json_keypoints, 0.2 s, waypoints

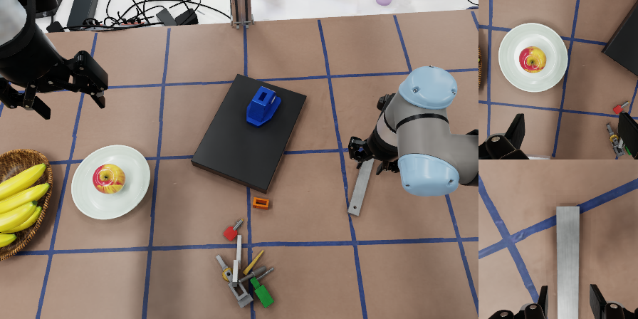R 482 -298 53, 0 0 -100, -39 -92 0, 44. L 477 266 356, -1 -4 -100, 15 -99 4, 89. Camera 171 -20 808, 41 4 -91, -2 -100 -5
{"right": {"points": [482.1, -298.1, 173.1, 494.6, -268.6, 53.1, 469.4, -327.3, 53.1]}, "left": {"points": [478.2, 271.4, 475.9, 484.8, 212.8, 358.2, 468.7, 320.1, 353.9]}}

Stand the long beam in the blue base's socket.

{"right": {"points": [482.4, -299.0, 148.5, 494.6, -269.5, 28.4, 469.4, -328.3, 28.5]}}
